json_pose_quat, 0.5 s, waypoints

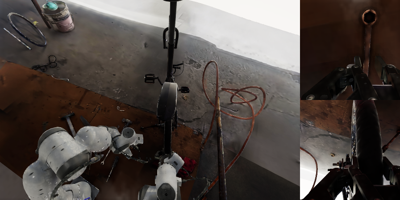R 482 -84 322, 59 18 -79, -40 91 -9, 44. L 444 172 36, -1 1 -100, 20 98 0, 31. Camera 280 -76 1227, 44 25 -86, 49 -87 0
{"right": {"position": [0.482, -0.084, 0.322], "rotation": [0.326, -0.209, 0.922, 0.026], "gripper": 0.044}, "left": {"position": [0.444, 0.172, 0.036], "rotation": [0.007, -0.100, -0.995, -0.002], "gripper": 0.031}}

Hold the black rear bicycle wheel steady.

{"right": {"position": [0.483, -0.086, 0.322], "rotation": [0.326, -0.205, 0.922, 0.025], "gripper": 0.003}, "left": {"position": [0.445, 0.171, 0.025], "rotation": [0.004, -0.101, -0.995, -0.001], "gripper": 0.030}}
